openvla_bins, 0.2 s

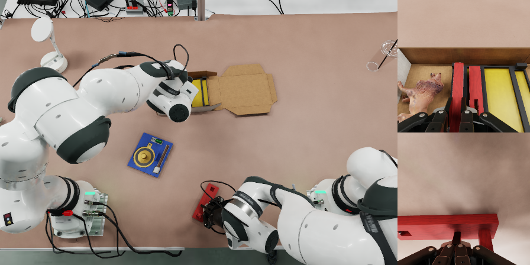R 20 304 960, -53 -1 85, -48 82 -30, 0. L -88 -193 1129, -5 -36 93, 100 -9 2, 16. Camera 1037, -1 -34 -94

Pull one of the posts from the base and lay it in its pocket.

128 128 128 128 128 128 0 128 130 132 128 128 128 1
